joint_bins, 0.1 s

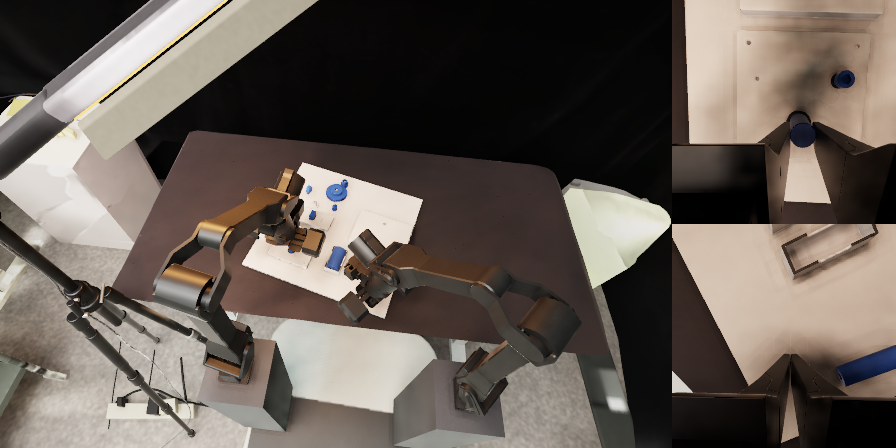R joints 49 92 47 -31 0 0, 199 -22 20, 16 19 -97, 75 -66 0, 1. L joints -12 89 53 -39 0 0, 299 185 51, 24 -5 -97, -22 -98 0, 13. Camera -165 42 848, 56 3 -83, 11 -99 3

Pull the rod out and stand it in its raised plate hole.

128 127 128 128 128 128 5 128 127 131 123 128 128 0
